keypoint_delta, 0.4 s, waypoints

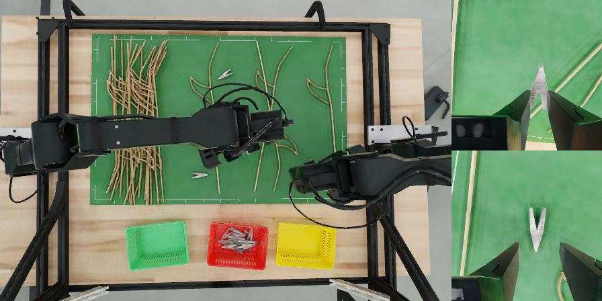R 268 657 -26, 3 100 1, -94 3 -33, 31. L 63 632 18, 26 95 -17, 91 -17 38, 13. Camera 703, 3 100 3, 100 -3 0

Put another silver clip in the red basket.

R500500500504500501496500499 L495479331492499490515500529
